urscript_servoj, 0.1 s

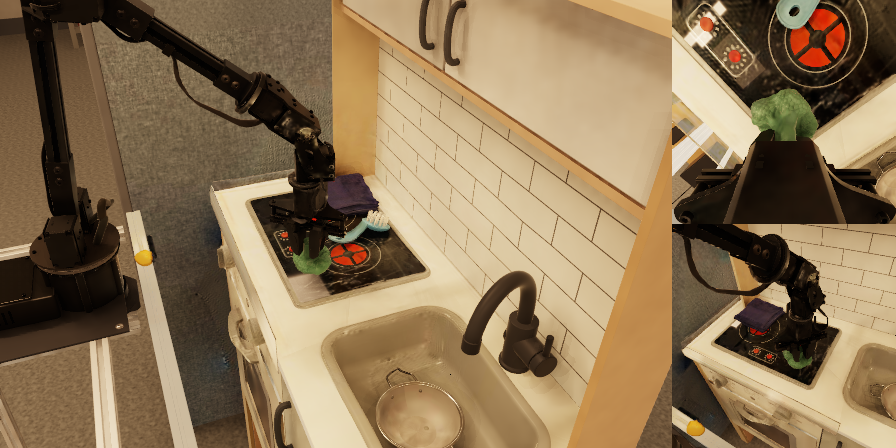R joints -10 6 31 2 52 -63, 267 -48 135, -3 1 -100, 78 -63 -3, 17. Camera 90 -654 592, 28 78 -56, 94 -34 0
servoj([-0.1778, 0.1123, 0.5433, 0.0366, 0.9009, -1.0942])
rq_move(180)

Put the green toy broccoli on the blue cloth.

servoj([-0.1552, 0.0940, 0.5438, 0.0326, 0.8904, -1.0750])
rq_move(255)
